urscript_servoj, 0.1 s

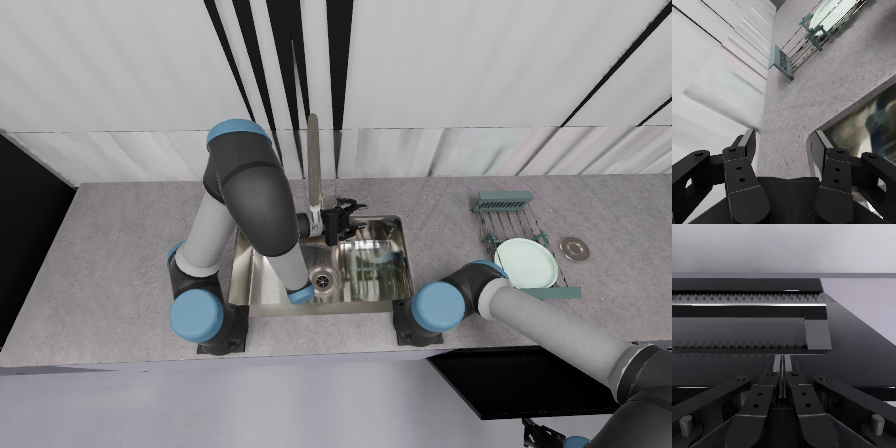R joints -335 -44 112 -127 -76 21, -294 -647 -148, 55 0 -83, 0 100 0, 2. L joints -248 -56 143 -251 -93 53, 304 -140 159, 30 -91 -29, -66 2 -75, 50. Camera -162 -25 944, 49 -3 -87, -4 -100 2
servoj([-5.8501, -0.7716, 1.9591, -2.2183, -1.3325, 0.3643]) # right
rq_move(250) # right
servoj([-4.3340, -0.9711, 2.5038, -4.3777, -1.6200, 0.9206]) # left
rq_move(104) # left

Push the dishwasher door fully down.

servoj([-5.8813, -0.6836, 1.8449, -2.1758, -1.3496, 0.3361]) # right
rq_move(253) # right
